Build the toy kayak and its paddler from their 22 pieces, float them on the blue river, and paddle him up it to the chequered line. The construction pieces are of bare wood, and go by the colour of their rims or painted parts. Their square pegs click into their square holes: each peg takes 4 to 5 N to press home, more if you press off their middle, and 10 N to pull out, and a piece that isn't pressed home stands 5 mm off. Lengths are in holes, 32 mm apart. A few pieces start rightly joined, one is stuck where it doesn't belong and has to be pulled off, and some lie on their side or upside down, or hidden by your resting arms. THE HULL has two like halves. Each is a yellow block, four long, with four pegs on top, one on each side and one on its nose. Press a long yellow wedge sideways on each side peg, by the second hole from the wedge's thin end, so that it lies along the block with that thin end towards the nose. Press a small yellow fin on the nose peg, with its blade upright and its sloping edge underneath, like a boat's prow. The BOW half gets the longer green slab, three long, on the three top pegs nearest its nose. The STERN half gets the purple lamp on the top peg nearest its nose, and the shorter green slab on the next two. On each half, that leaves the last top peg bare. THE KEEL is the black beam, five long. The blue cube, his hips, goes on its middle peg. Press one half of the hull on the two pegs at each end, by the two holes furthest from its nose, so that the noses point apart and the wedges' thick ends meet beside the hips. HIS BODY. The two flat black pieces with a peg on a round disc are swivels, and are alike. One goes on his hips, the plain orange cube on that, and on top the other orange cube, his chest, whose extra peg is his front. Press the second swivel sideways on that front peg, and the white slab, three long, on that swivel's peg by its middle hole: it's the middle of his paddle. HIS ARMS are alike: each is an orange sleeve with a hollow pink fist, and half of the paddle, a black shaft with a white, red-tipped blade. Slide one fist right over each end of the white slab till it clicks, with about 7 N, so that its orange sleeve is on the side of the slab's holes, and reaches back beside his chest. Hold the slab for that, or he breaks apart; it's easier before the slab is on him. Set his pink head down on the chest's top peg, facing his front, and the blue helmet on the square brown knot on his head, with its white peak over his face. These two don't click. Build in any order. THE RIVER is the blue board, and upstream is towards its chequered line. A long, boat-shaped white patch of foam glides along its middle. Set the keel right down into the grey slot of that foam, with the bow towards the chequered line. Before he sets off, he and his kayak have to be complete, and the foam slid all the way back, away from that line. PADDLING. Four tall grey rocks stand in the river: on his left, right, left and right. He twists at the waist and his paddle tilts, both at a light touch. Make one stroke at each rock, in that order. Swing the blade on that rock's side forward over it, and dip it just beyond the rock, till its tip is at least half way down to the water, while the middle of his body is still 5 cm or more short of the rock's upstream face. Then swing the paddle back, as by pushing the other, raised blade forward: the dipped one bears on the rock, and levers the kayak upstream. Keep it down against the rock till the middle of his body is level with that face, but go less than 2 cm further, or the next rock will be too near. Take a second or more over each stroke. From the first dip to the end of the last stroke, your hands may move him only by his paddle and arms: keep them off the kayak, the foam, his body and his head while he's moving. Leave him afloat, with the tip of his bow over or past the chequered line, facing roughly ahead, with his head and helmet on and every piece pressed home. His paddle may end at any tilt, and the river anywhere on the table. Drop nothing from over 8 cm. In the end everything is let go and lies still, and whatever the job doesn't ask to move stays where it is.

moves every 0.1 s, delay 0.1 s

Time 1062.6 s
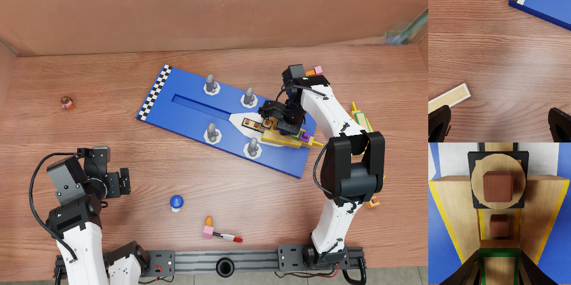C569 R558709342499600500538500593040 L430686302497582557600500505068

R501501499499500500517 L526503531501504499479
R501502499 L518501522
R501502499 L516499524501499499500
R501502499 L518494530504499499500
R501502499 L523495536504501499500
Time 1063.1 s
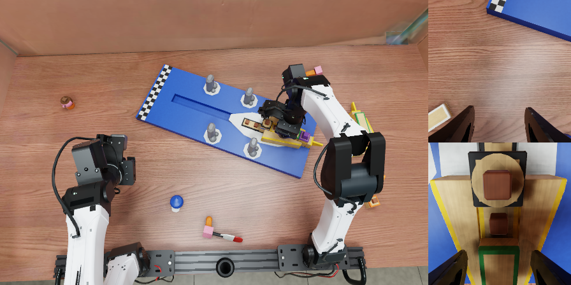C569 R558709342499600501538500593057 L440690313503582557600498496047

R501502499 L516496525
R501502499 L516496526502500499500
R501502499 L519495531503501500500
R501502499 L525495537504502499500
L518495526
